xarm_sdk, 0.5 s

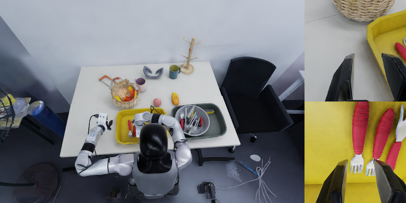R 283 89 59, 16 8 -98, -5 100 7, 29. L 306 276 122, 79 -23 -57, -28 -96 1, 32. Camera -191 19 1071, 55 -2 -83, -4 -100 0
right.set_servo_cartesian([283.1, 88.5, 59.2, 176.1, 9.3, -177.5])
right.set_gripper_position(299)
left.set_servo_cartesian([306.3, 275.6, 122.2, 179.3, -55.2, -15.7])
left.set_gripper_position(332)

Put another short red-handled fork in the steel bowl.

right.set_servo_cartesian([285.6, 88.3, 25.5, 175.7, 9.4, -178.5])
right.set_gripper_position(290)
left.set_servo_cartesian([306.3, 275.3, 122.3, 179.3, -55.2, -15.6])
left.set_gripper_position(343)
